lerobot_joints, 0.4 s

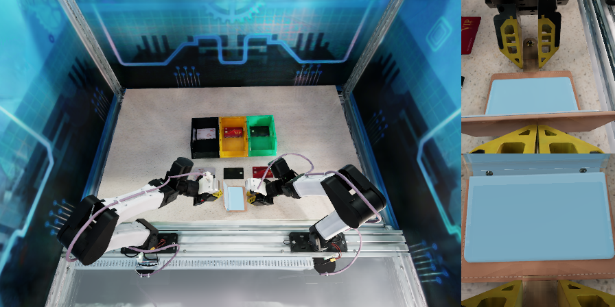R joints 32 89 24 5 -43 -49, 171 -65 13, -5 77 -63, 100 5 -2, 20. L joints -35 70 22 3 45 35, 159 51 85, 1 -86 -51, -100 -1 0, 0. Camera -166 0 942, 50 1 -86, 0 -100 -1
{"right_j1.pos": 31.9, "right_j2.pos": 88.5, "right_j3.pos": 23.8, "right_j4.pos": 4.6, "right_j5.pos": -43.0, "right_j6.pos": -48.7, "right_grip.pos": 21, "left_j1.pos": -34.9, "left_j2.pos": 70.3, "left_j3.pos": 22.0, "left_j4.pos": 3.1, "left_j5.pos": 44.7, "left_j6.pos": 35.1, "left_grip.pos": 0}

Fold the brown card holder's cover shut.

{"right_j1.pos": 33.7, "right_j2.pos": 86.6, "right_j3.pos": 26.9, "right_j4.pos": -3.8, "right_j5.pos": -38.1, "right_j6.pos": -49.5, "right_grip.pos": 14, "left_j1.pos": -42.2, "left_j2.pos": 78.0, "left_j3.pos": 24.3, "left_j4.pos": 12.1, "left_j5.pos": 36.5, "left_j6.pos": 26.3, "left_grip.pos": 0}
